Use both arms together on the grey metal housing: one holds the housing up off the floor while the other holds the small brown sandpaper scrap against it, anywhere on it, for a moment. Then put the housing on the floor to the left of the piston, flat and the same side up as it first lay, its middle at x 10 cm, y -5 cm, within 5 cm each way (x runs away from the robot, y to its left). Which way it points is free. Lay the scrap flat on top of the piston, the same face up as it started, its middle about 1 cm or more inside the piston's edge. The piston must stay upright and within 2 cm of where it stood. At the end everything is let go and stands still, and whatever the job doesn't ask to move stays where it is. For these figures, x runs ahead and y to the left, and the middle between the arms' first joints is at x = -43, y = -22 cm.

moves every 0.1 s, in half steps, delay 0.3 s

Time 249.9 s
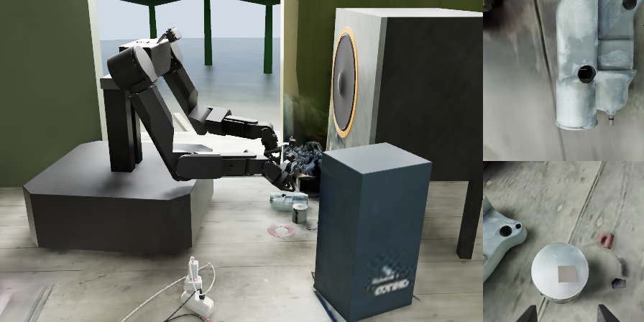C520 R548686679565570530543499410033e451641625 L538685731530595497489500401099e458635773

hold
hold
hold
hold
hold
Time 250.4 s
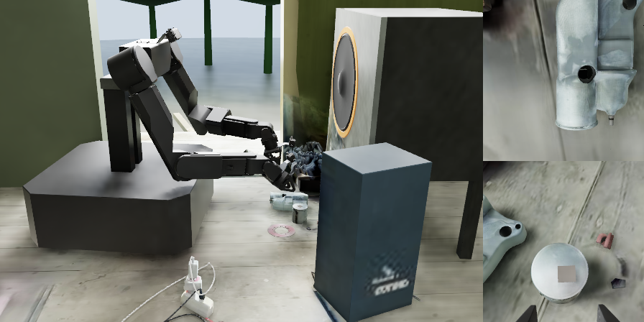C520 R548686679565570530543499410033e451641625 L538685731530595497489500401099e458635773

hold
hold
hold
hold
hold
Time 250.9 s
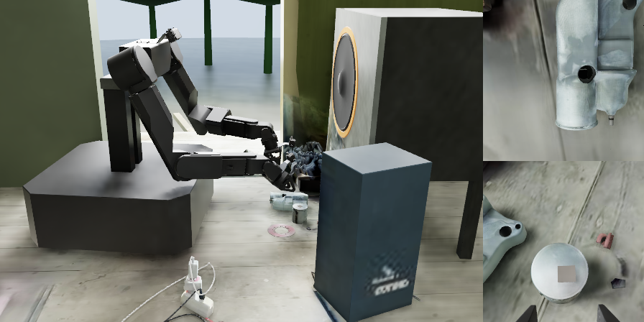C520 R548686679565570530543499410033e451641625 L538685731530595497489500401099e458635773

done
